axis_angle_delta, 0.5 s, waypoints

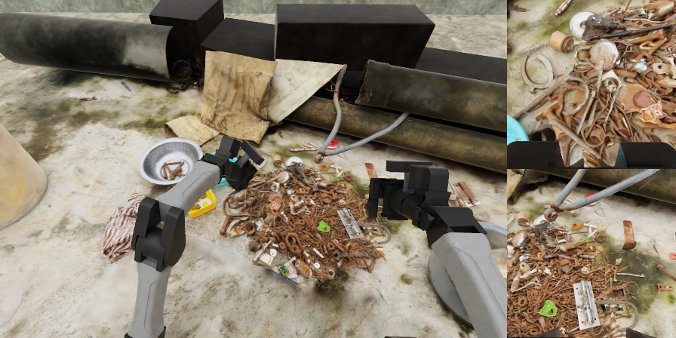R 338 -304 231, 74 1 -67, 1 -100 0, 74. L 504 95 94, 43 -46 -77, -79 -61 -8, 15. Camera -51 34 848, 64 3 -76, 3 -100 -1

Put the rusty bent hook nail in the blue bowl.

right position: 0.0 0.0 0.0; rotation: 0.10 1.00 0.01 0.1
left position: -12.4 -10.4 -1.2; rotation: 0.30 0.12 -0.95 32.7; gripper: 1.5
